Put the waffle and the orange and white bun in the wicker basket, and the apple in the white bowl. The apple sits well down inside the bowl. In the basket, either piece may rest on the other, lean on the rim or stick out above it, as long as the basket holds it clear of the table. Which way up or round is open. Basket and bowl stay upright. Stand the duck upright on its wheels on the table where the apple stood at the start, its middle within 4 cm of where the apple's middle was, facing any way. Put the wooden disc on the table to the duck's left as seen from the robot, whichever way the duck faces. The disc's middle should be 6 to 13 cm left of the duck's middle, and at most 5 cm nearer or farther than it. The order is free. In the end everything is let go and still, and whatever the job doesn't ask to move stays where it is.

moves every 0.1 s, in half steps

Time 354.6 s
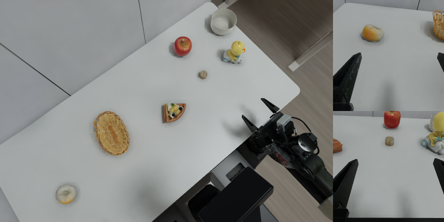C575 R580684302437504578577496563092 L451688195439510578578489562092

L496500505492500494500
L492502509486500488500
L484504518474500481500
L479502524470500477500
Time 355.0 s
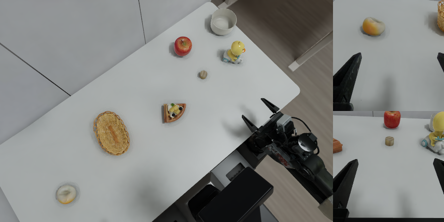C575 R580684302437504578577496563092 L449689197440524576576490564092

L470500529465498476500
L464498533465496476500
L456498539465496476500
L446498541465494476500
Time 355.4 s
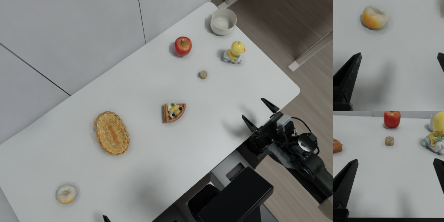C575 R580684302437504578577496563092 L442688204444549567574494567092

L435502539468490476500
L435502545471492478500
L445504537477492483500
L445508537480494486500
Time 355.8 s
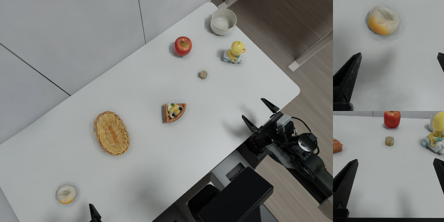C575 R580684302437504578577496563092 L431688211448567554570497571092

L440512536482496484500
L438516536482494484500
L455512525486496488500
L463512518491496492500
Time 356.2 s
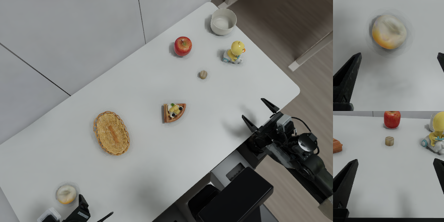C575 R580684302437504578577496563092 L421690217453576545569499573092

L466510515492496494500
L466514515492496494500
L471512512492498494500
L477510509494498495500
